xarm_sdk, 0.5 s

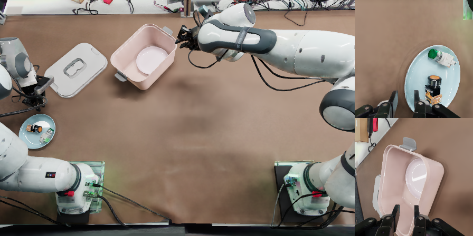R 571 40 254, 24 65 -72, -25 -68 -69, 24. L 344 749 73, -48 9 -87, -87 12 49, 26. Camera -46 37 1051, 32 2 -95, 0 -100 -2
right.set_servo_cartesian([571.3, 40.4, 253.7, -136.2, 0.2, -20.3])
right.set_gripper_position(242)
left.set_servo_cartesian([344.3, 749.2, 72.7, 150.8, 1.0, -98.4])
left.set_gripper_position(257)

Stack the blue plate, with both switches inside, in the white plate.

right.set_servo_cartesian([571.2, 40.2, 253.7, -136.2, 0.3, -20.2])
right.set_gripper_position(241)
left.set_servo_cartesian([349.3, 749.2, 67.8, 151.7, -0.1, -100.3])
left.set_gripper_position(261)
